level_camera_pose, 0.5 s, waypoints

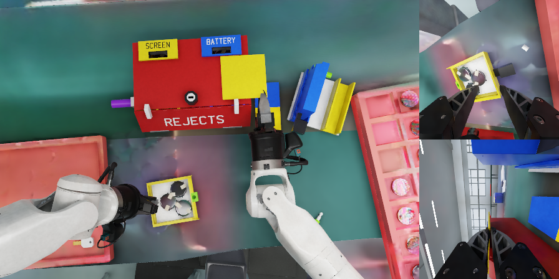R 81 759 176, -6 0 100, 0 100 0, 3. L -197 804 -72, 25 97 -3, -95 25 19, 43. Camera 868, -5 99 9, 100 5 0
R520690294494500600500600500003 L451701232525597497405525519043

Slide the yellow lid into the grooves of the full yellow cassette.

R520690294494500600500600500000 L442703226500600500401500483043
